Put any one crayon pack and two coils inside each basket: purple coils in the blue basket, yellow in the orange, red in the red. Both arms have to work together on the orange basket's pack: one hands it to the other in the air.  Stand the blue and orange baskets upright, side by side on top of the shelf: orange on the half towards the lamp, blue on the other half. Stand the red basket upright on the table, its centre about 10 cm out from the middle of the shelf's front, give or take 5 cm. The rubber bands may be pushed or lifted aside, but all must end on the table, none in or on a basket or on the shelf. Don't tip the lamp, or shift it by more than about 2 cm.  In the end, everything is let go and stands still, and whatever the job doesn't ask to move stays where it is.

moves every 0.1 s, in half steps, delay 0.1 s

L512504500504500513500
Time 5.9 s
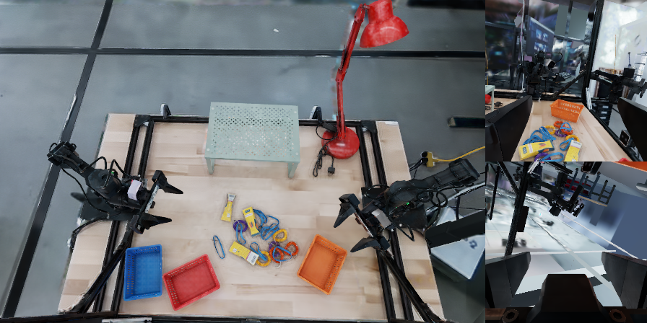C565 R568708293420502440557533425079 L451695312596484479477487404080

L522510498508502525500
L536514498514504542500
L548522496518504556500
L555524498519504564500
L554526496520504566500
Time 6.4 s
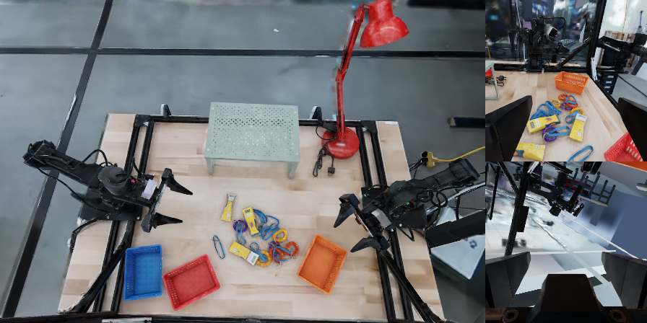C565 R568708293420502440557533425079 L459698312596518478479490403080

L553526499520504566500
L552526497522504565500
L553526499522504565500
L551522499519504564500
L549522500519504562500
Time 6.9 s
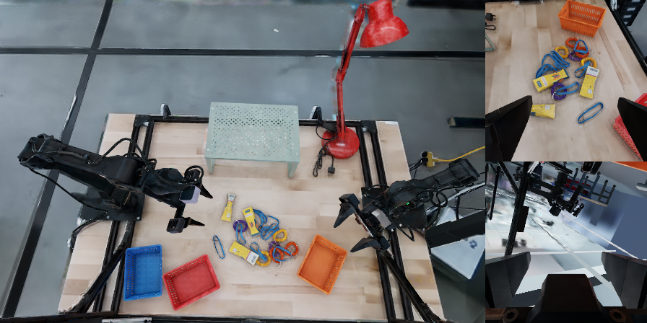C565 R568709293420502440557533425079 L473706312567572484481496402080

L546520498519504560500
L536514500514504544500
L527510501510502533500
L513506502505500517500
hold
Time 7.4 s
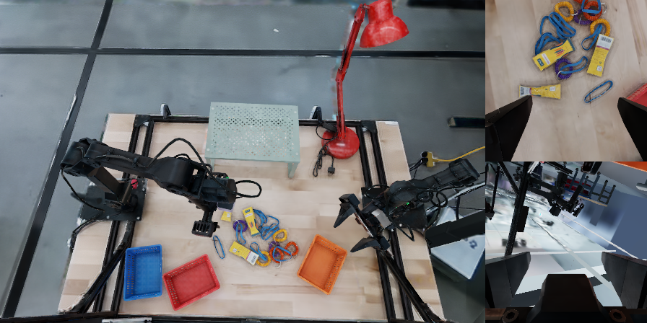C565 R568709293420502440557533425079 L482711311533594493479500402080

hold
hold
L501508504498488502469
L501520508497476505469
L504534513495458509480
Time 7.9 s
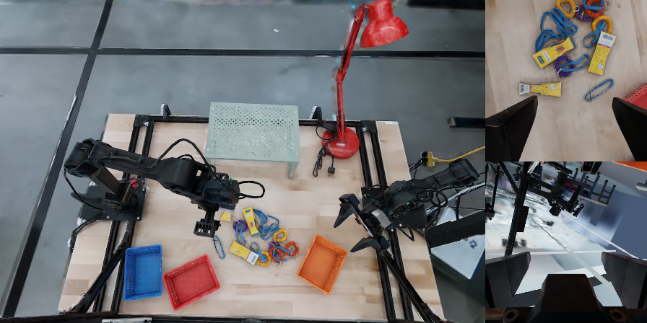C565 R568709293420502440557533425079 L482712312531595494483499401061

L505544517492446512500
L503548520490438514500
L504550522490436514500
L506552521490434514500
L506552521491434516500
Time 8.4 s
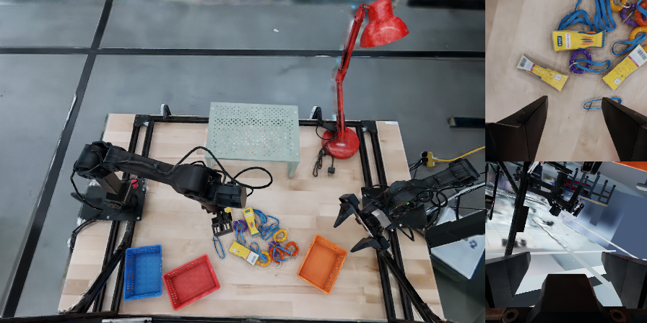C565 R568709293420502440557533425079 L483722316522598502532495405049

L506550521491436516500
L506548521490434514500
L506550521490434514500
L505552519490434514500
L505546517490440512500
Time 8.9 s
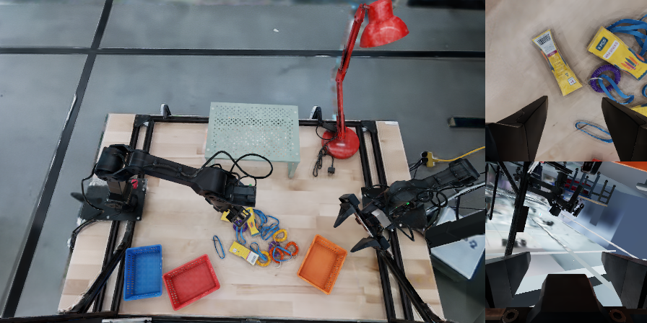C565 R568709293420502440557533425079 L484735322507600504579497439049

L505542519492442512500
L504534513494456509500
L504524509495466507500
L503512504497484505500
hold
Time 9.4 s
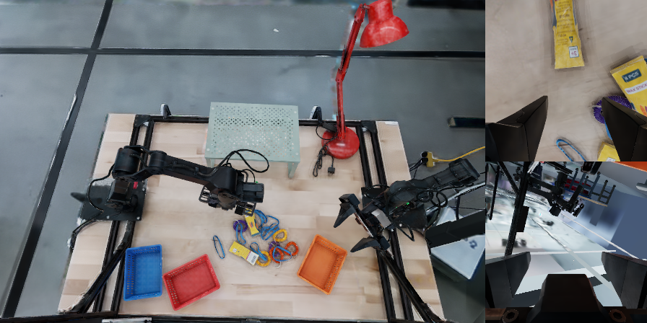C565 R568709293420502440557533425079 L485744325498600501597502474049

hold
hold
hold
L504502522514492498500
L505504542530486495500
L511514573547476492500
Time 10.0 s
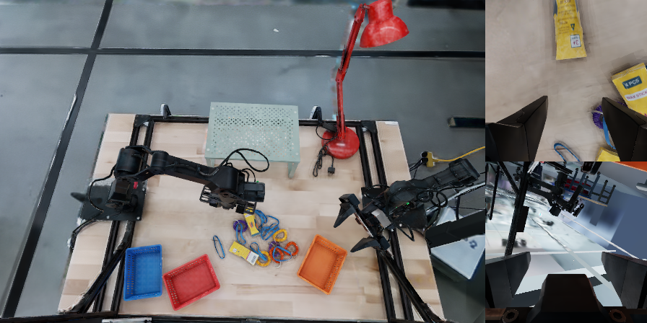C565 R568709293420502440557533425079 L485744328499600506597503477049

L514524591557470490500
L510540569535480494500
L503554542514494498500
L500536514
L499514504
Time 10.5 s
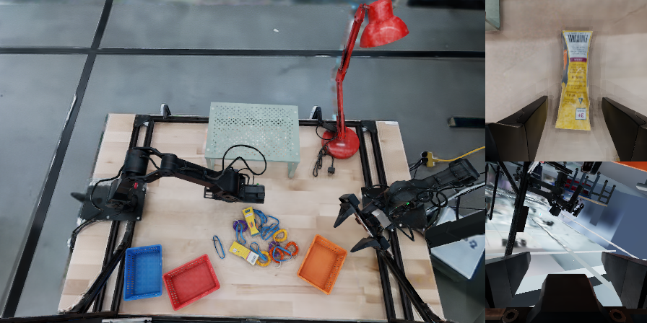C565 R568709293420502440557533425079 L488753343502594534600501492049

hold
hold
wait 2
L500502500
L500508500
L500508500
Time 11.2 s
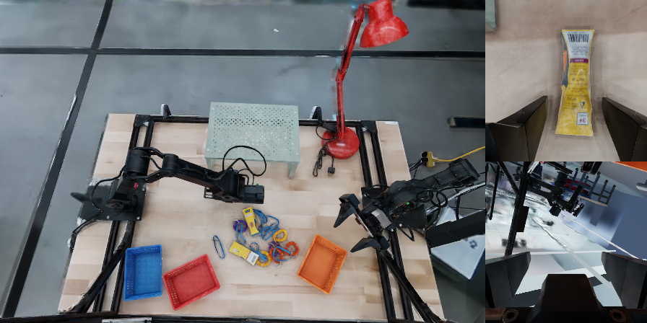C565 R568709293420502440557533425079 L487754343501594535600502491049

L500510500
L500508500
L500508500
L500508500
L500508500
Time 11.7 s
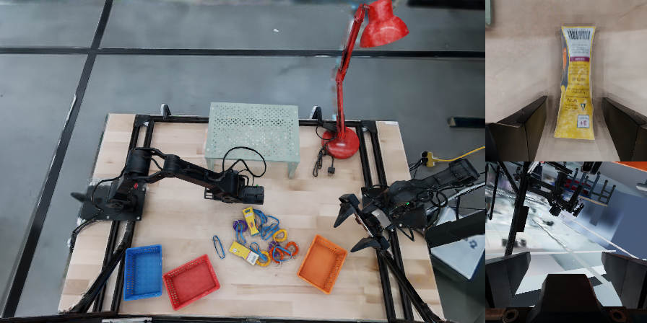C565 R568709293420502440557533425079 L487756343501594535600502491049

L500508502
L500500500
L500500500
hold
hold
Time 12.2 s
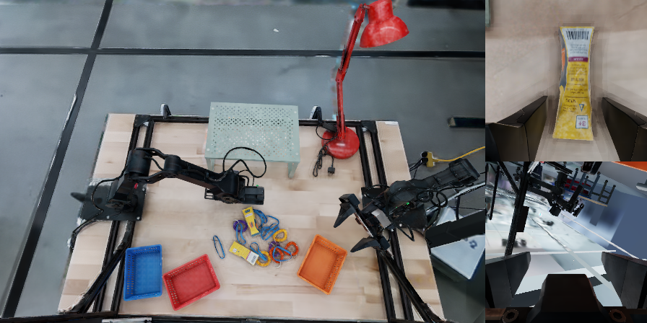C565 R568709293420502440557533425079 L488756343502594535600501491049

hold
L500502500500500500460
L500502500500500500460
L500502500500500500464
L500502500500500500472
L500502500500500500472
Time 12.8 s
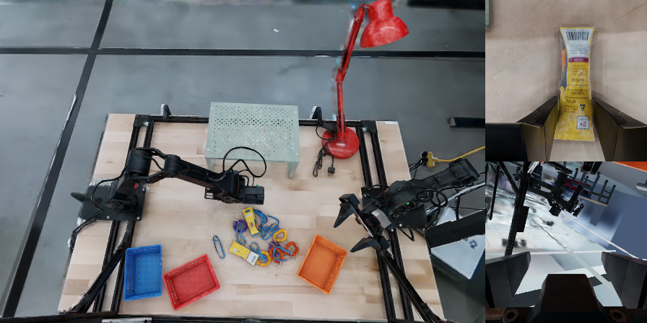C565 R568709293420502440557533425079 L488756343502594535600501491030

L500502500500500500472
L495476495
L488450490498500502490
L460442458493494505490
L430446427488490512490
L410464404487488517490
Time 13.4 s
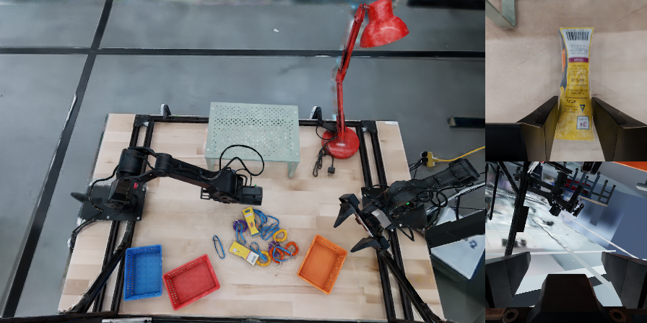C565 R568709293420502440557533425079 L483747338498594533600504494029

L407476401487488517490
L403482401485488517490
L403480401484488515490
L403480399484488515490
L403480399485488517490
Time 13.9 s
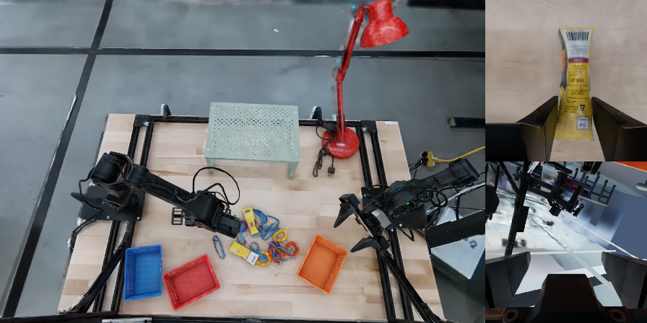C565 R568709293420502440557533425079 L460741313482596520598517503029

L405480399485488517490
L405480399485488517490
L403478399485488517490
L405478399484486515490
L408494403484486515490
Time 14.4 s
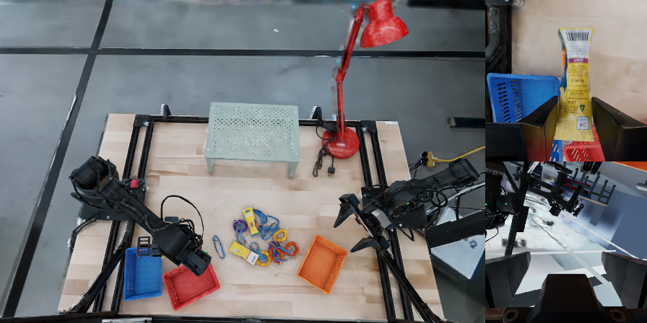C565 R568709293420502440557533425079 L436736288468594506594532511029

L408510405485488517490
L438544436490492512490
L469570465495496505490
L492566489
L497544496
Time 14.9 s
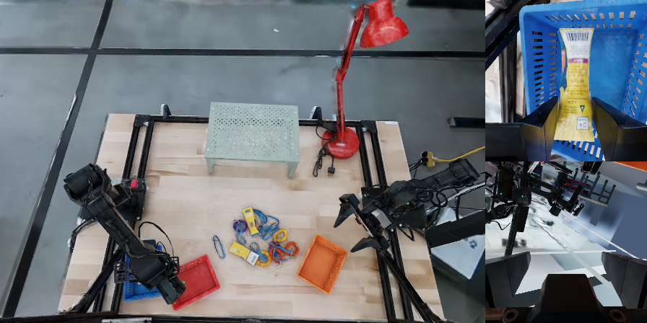C565 R568708293420502440557533425079 L420745272459591495590541515029

L500520502
L502506500
hold
hold
L500496500500500500520
L500494500500502500520
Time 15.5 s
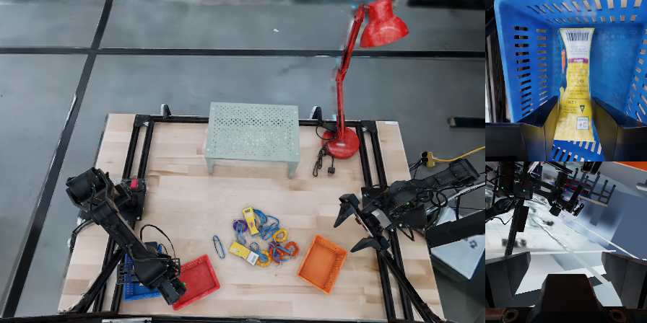C565 R568708293420502440557533425079 L420749272459591495590541516030

L502494500500500500517
L502496500
L504474501500504498500
L507452505499508496500
L530442523501532492500
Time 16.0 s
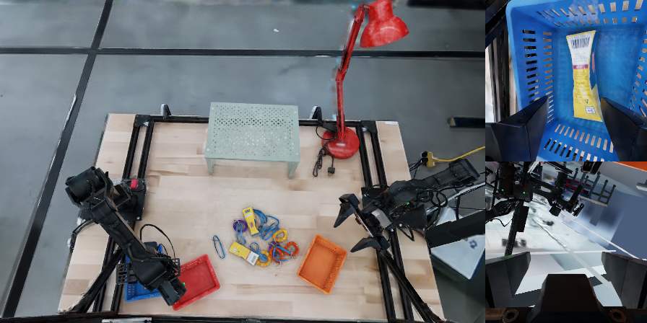C565 R568708293420502440557533425079 L420745272459591496590541514048

L550444540502554487500
L563464548503566485500
L566486549505568485500
L566498549505570485500
L568500549503570483500
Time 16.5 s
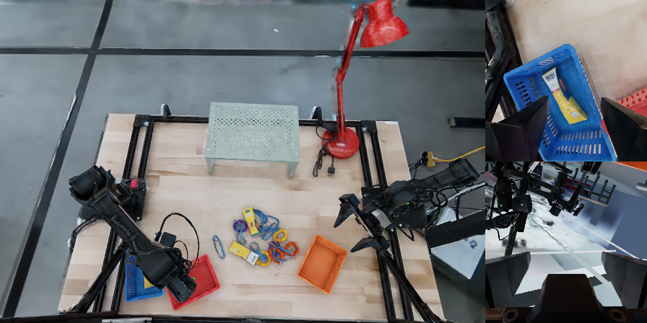C565 R568708293420502440557533425079 L433736281471594514590533470048

L568500549503570485500
L568500549501570486500
L570500549499570484500
L568502549497570484500
L567504547498570486500
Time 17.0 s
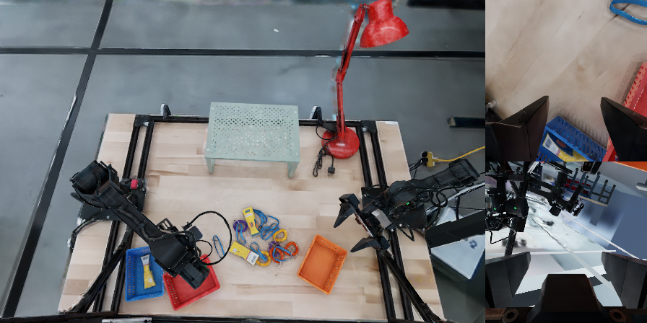C565 R568708293420502440557533425079 L450736293494597525559524423048

L569506547496572487500
L569506547494572487500
L567506547492570489500
L567506547492570489500
L567508545492570489500
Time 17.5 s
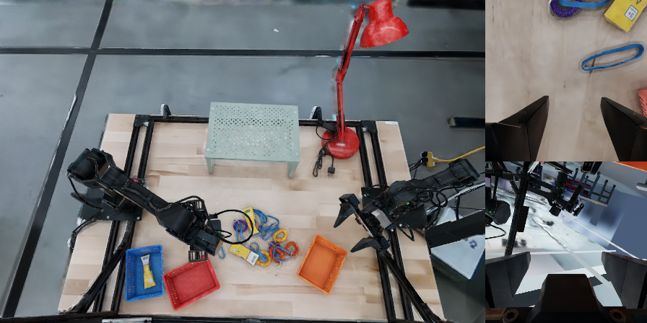C565 R568708293420502440557533425079 L467738305516598514505514401048

L565508545490570490500
L565508545490570492500
L563510544488570492500
L565508543488572492500
L565508543488572492500
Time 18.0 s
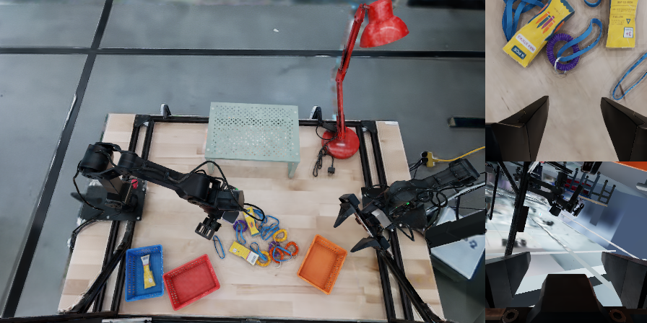C565 R568708293420502440557533425079 L483741316523597490448504415048

L565508545488570492500
L563508544489566494500
L558508541489564496500
L544504531491550495500
L533502525493538497500
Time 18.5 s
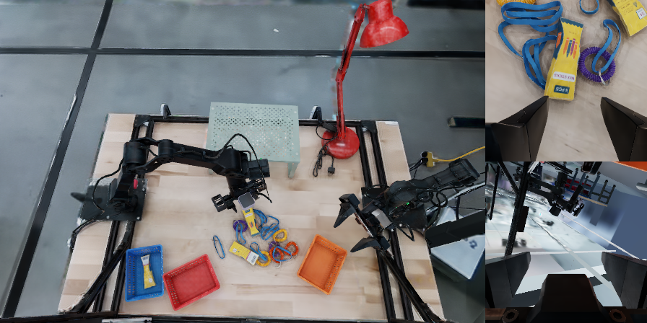C565 R568708293420502440557533425079 L498744327515593466410498457048

L516502511498518498500
L505500503
hold
hold
hold
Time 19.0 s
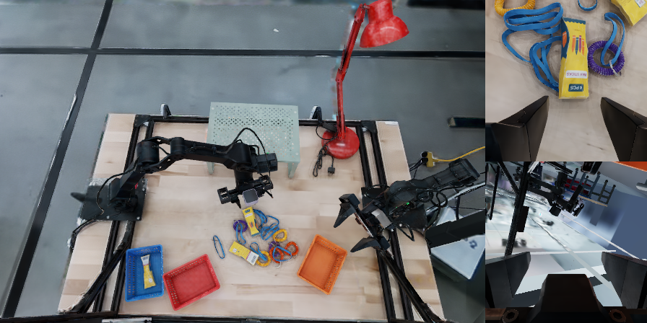C565 R568708293420502440557533425079 L501745329511592462405498467048

hold
L506512487493504497495
L510528474485506495495
L510538466483506495500
L510542466487504498500
L508534476
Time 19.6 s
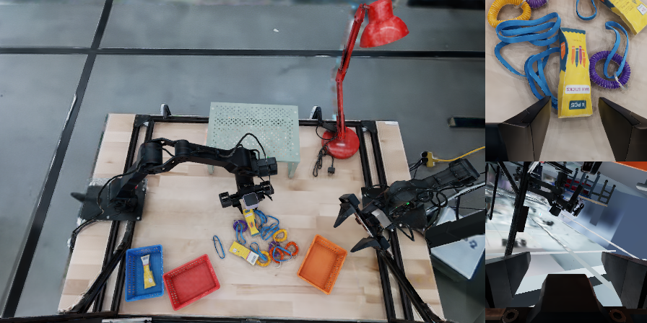C565 R568708293420502440557533425079 L503750324513588454404498471043

L505528483
L501516492
L500506498
hold
hold
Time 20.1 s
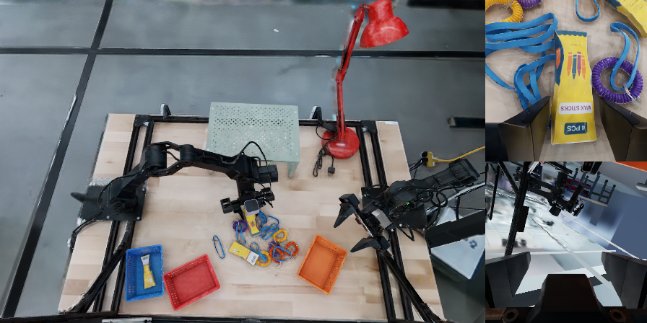C565 R568708293420502440557533425079 L503754321512587453404498471043

hold
hold
L500500500500500500460
L502500500500500500460
L500500500500500500471
L500500500500500500481
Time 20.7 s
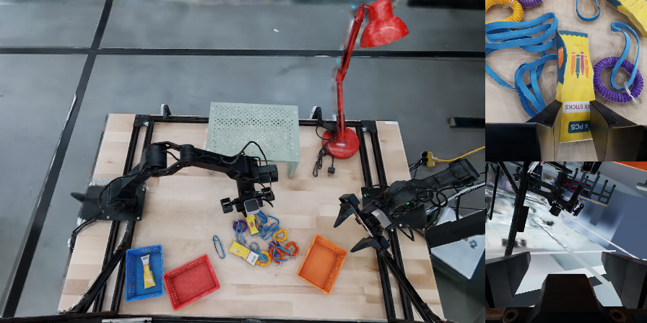C565 R568708293420502440557533425079 L504754321512587453404498471020

L500500498500502500481
L500500500500500500481
L500474500
L500450500
L514438500
L520444498
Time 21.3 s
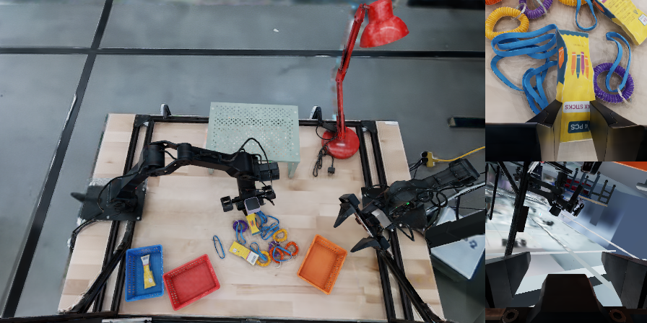C565 R568708293420502440557533425079 L504748321512587453404498471020

L514466500
L504490499
hold
hold
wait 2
R481502509500508490476 L498496500500486498490
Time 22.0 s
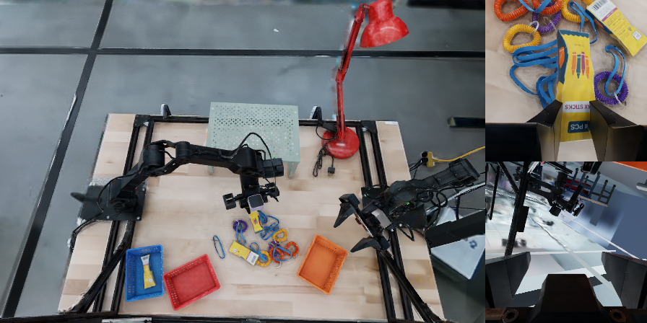C565 R568708293420502440557533425079 L506743321512587452404498471020

R463506521500516478477 L496488499500472498490
R439506535499530462486 L492480499498450498490
R423510544500538451500 L490472500498436498490
R412512552501542447500 L486472500496428499490
R410514553500542445500 L486470500496426499490
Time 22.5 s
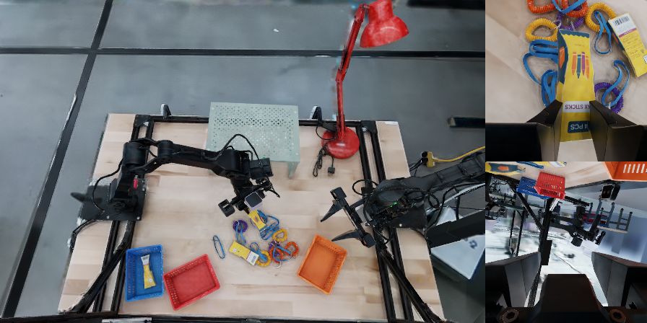C565 R555710300413527458547518414057 L504739321530587461421499438019

R410514554500542443500 L486470502496426499490
R412514552500542443500 L486468502498426498490
R412514554500544443500 L486470502498428498490
R412514552500544445500 L486472502498430498490
R409528551501540449500 L490478502498446498490
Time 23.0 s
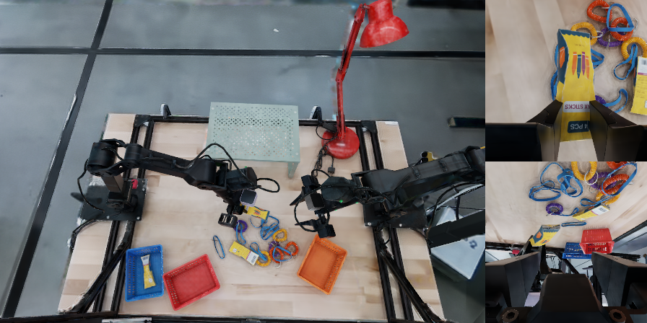C565 R533715313429569489517502401057 L501731321548586487473500404019

R405544547500538451500 L492482501498462498490
R424556532500524467500 L494492503500482500490
R446556516500512486500 L498498502500494500490
R466548504
R476534500
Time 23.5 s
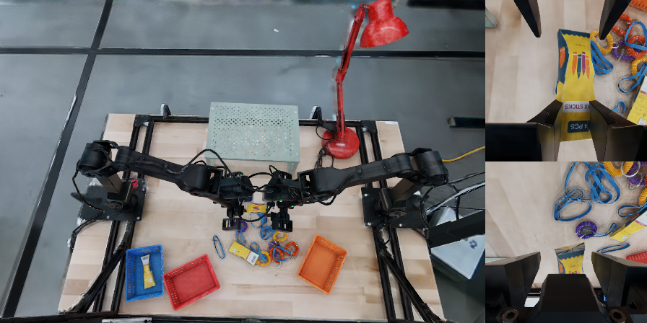C565 R515727321450587503495500400057 L500728321551586498496500400019

R488516502
R496506501
hold
hold
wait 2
R500500500502500500460
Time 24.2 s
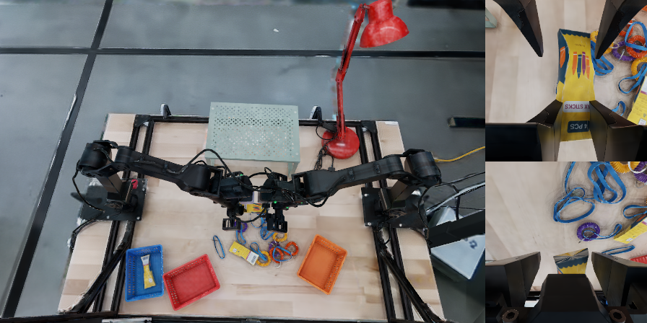C565 R513730322450587503494500400057 L500728321551586498496500400019

R500500500500500500460
R500502500500498500460
R500502502500500500474
R500500502500502500478
R502500502500500500478
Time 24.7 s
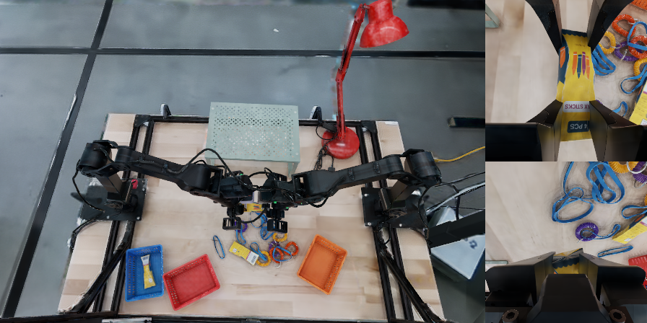C565 R513730321450587502495500400023 L500728322551586499497501400019

R500500502500500500478
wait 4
L498500500500500500532
L496498499500500500532
L473492499500500502526
R501502496 L454486502500500502507
R526500495 L466510467507520519500
R552500495 L486536431514538534500
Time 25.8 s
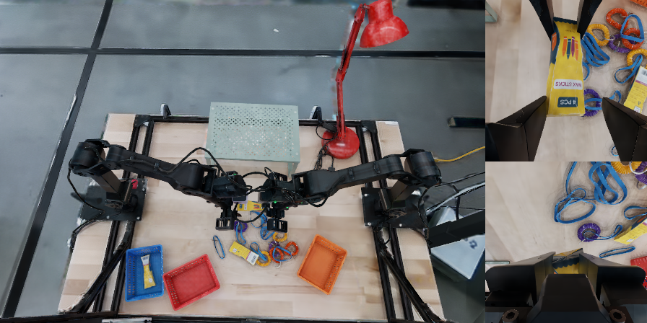C565 R514731322451587503495500400023 L495727320549587497494500400050

R589504486501490496490 L501554413518548544500
R613506482505482495490 L501564404517550548500
R611508450506458491490 L511554415518546544500
R602510431508440486490 L510550419517546540500
R590506423507432484490 L508540440511534530500
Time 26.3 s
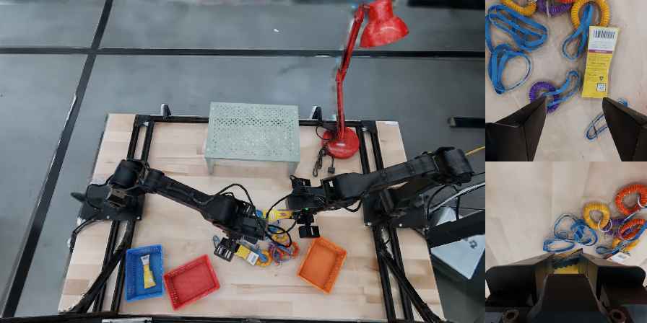C565 R537731314455589496514503401023 L495740298512599497454503411051

R588508423507430484490 L504530457508524523500
R584508424510430486490 L505516483506512511500
R584508424510430486490 L504504497503504504500
R580526427508434486490
R579546429505436485490 L503500504
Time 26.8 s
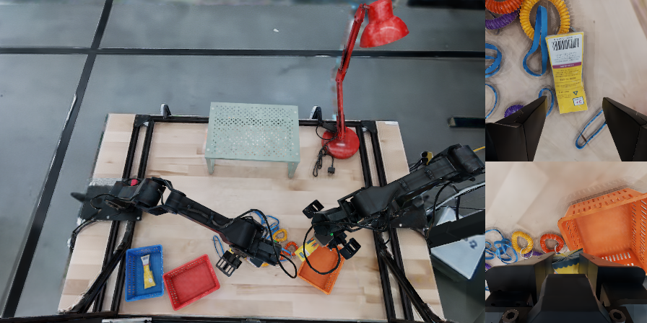C565 R558733295475595480568503427022 L495745290498600501440500420051

R552566452505456491490 L501502504
R526576475503478495490
R507562495
R502544498
R500520500
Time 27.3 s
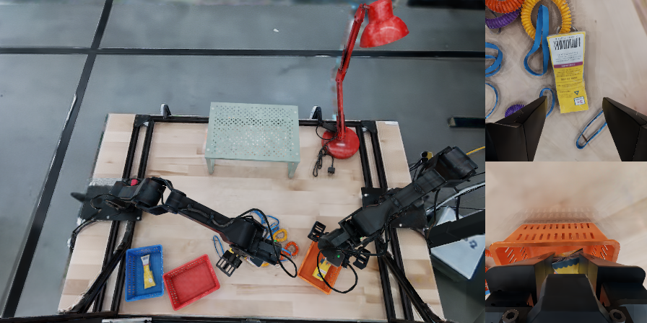C565 R567748287487597478585499448022 L495745291498600501440500420051

R500506500
hold
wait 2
R500498498498500500517 L506514499500492500492
R500496500500500500517 L512530498500482500492
R500496500500500500514 L510544500500482500495
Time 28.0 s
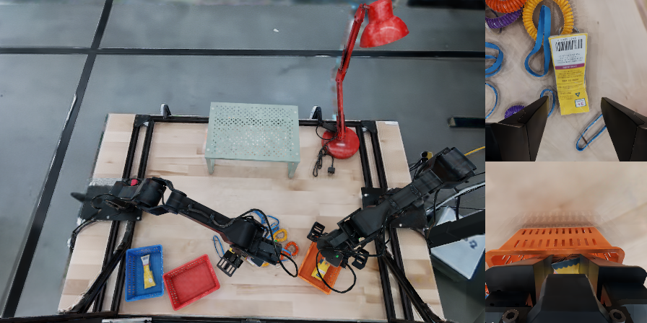C565 R567749287487597478585499447030 L496747291498600501443500418046

R500496500 L508544499500488500500
R500472500 L504538499
R500448500 L502530500
R500434498 L500516500
R502438500 L500504500
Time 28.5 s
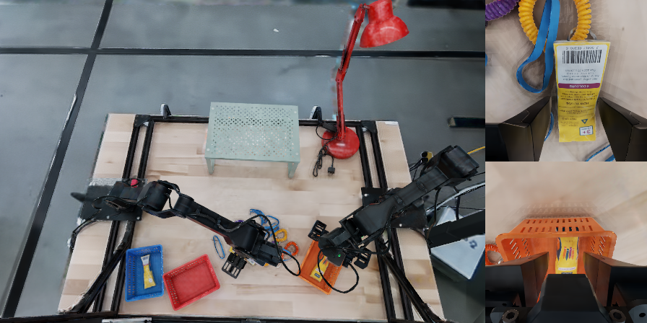C565 R567742287487597478585499447038 L497756291498600501450500414043

R500462500
R500488502
hold
hold
L500502500500500500460
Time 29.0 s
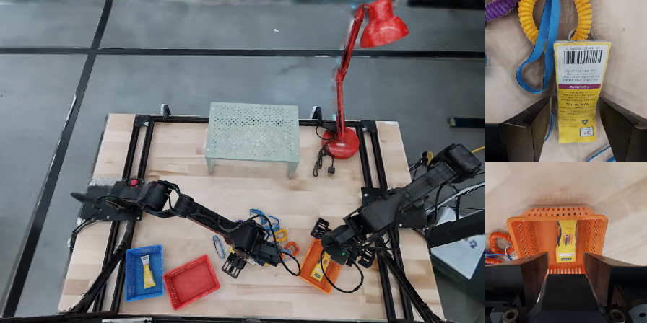C565 R567736287487597477585499448038 L497756291499600501450500414043

L500502500500500500460
L498502500500500500470
L498502498500500500479
L498502500500500500479
L500500498500500500479
